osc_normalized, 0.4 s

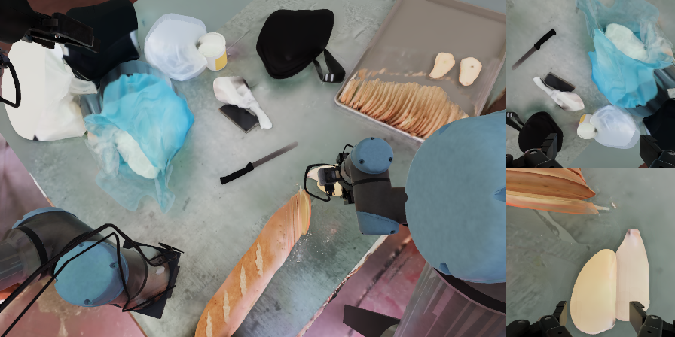R 380 -116 40, 14 5 -99, 94 31 15, 71. L 369 424 539, 45 1 -89, -2 100 0, 88. Camera 60 -13 892, 35 19 -92, 22 -97 -11

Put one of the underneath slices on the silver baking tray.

[0.000, -0.001, -0.018, -0.003, -0.001, -0.004, -0.64, 0.000, 0.000, 0.000, 0.000, 0.000, 0.000, -1.00]
